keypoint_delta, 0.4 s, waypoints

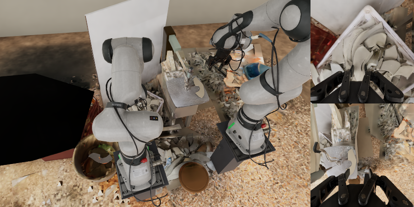R 383 853 890, -12 99 -3, 97 12 19, 69. L -153 1179 844, -5 99 13, 96 1 27, 40. Camera 990, 1 81 59, 100 -1 0

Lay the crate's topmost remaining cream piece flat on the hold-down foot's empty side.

R500500500504501501496499499 L543352490484499481562503503
